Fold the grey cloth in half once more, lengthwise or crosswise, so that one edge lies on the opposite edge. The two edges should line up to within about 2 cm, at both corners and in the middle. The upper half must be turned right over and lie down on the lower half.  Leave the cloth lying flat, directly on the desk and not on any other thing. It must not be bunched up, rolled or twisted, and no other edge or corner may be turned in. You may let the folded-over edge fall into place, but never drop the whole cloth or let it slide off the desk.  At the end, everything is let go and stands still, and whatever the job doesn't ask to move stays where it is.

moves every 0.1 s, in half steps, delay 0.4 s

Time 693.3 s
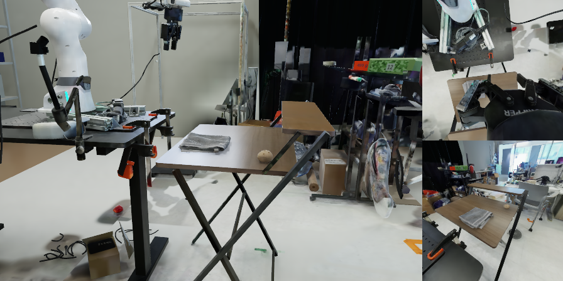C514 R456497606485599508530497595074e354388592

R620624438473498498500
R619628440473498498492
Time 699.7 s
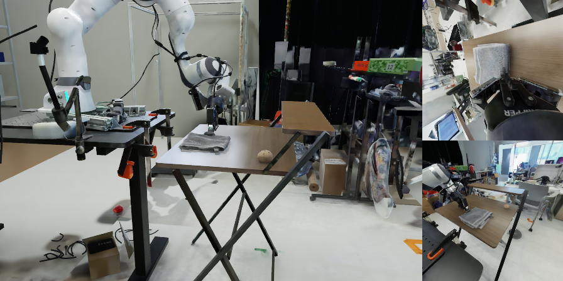C514 R496576566483572433516569570009e432436597

R469394442551500487492
R460406433551500487492
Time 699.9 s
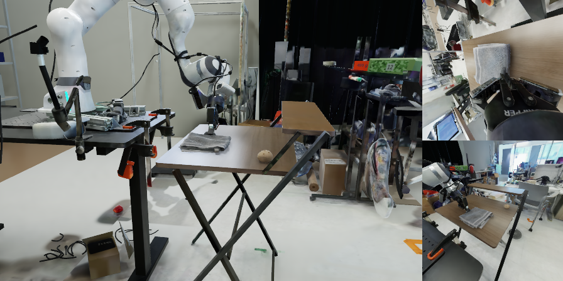C514 R497575566484574435517567572009e432434596

R455420430549500487492
R458444449537498491492
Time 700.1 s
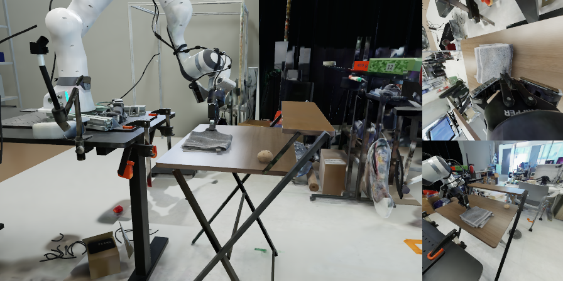C514 R498569565486581442519559578009e428428591

R460462447535498491492
R462474447537498491492
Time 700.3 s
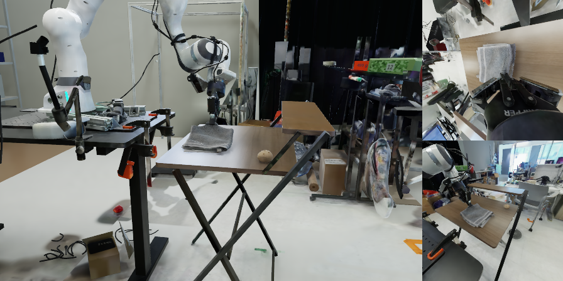C514 R498562559488588454521548585009e423420584

R468484458531498493492
R469490442535498491492
